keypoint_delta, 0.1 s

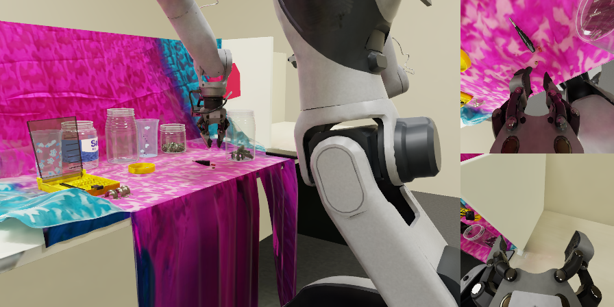R 237 -66 1646, -93 28 23, 25 3 97, 121. L -50 199 1199, -1 100 5, 96 -1 30, 21. Camera 274, 0 19 98, 100 0 0

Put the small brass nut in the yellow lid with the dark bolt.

L498507501506500495498500491
